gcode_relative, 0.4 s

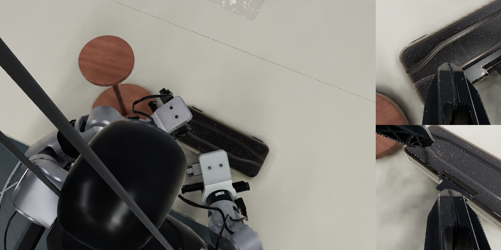R 207 -33 55, 65 51 -57, 62 -78 1, 0. L 257 38 50, 61 -43 -67, -58 -82 0, 0. Camera -39 -109 940, 32 15 -93, 44 -90 0

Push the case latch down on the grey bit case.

T1 G91 G1 X0.2 Y-1.0 Z0.1 A-0.2 B0.0 C-0.2 S0.0
T2 G91 G1 X0.1 Y0.6 Z-11.9 A0.1 B0.2 C0.8 S0.0
